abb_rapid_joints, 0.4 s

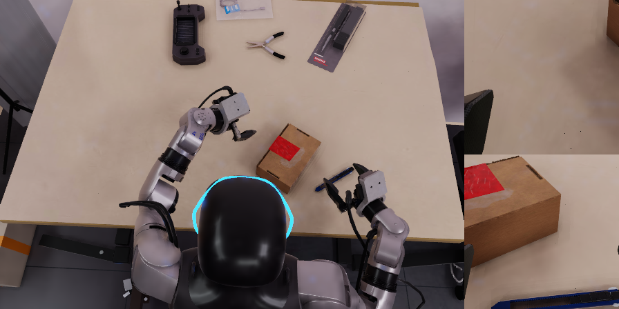R joints 6 -33 -34 -22 28 32 51, 270 -230 93, 82 50 -29, 52 -86 -2, 82. L joints -65 24 -23 21 -2 37 -48, 408 3 94, 47 -67 -57, -88 -43 -21, 81. Camera -68 5 896, 42 3 -91, 7 -100 0
T_ROB_R: MoveAbsJ [5.7,-32.8,-33.8,-21.7,27.6,32.0,51.0], vmax, fine, tool0;
T_ROB_R: g_MoveTo 81.6;
T_ROB_L: MoveAbsJ [-65.3,23.7,-23.2,21.2,-2.5,37.2,-47.6], vmax, fine, tool0;
T_ROB_L: g_MoveTo 81.1;

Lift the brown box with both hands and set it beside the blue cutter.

Stop;
